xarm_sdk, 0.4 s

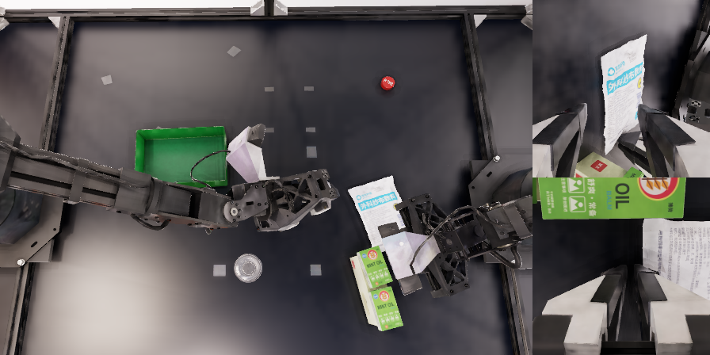R -73 -228 15, -8 28 -96, 95 30 1, 5. L 12 -97 67, 24 -75 -62, 19 -59 79, 35. Camera -131 -4 693, 27 1 -96, 0 -100 -1
right.set_servo_cartesian([-73.1, -228.3, 15.3, 179.4, -17.2, 107.9])
right.set_gripper_position(65)
left.set_servo_cartesian([12.0, -97.3, 67.1, 128.1, 0.2, 18.0])
left.set_gripper_position(497)

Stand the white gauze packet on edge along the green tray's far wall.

right.set_servo_cartesian([-42.2, -222.0, 15.9, 179.7, -21.2, 107.7])
right.set_gripper_position(62)
left.set_servo_cartesian([12.1, -97.3, 67.0, 128.2, 0.2, 18.0])
left.set_gripper_position(508)
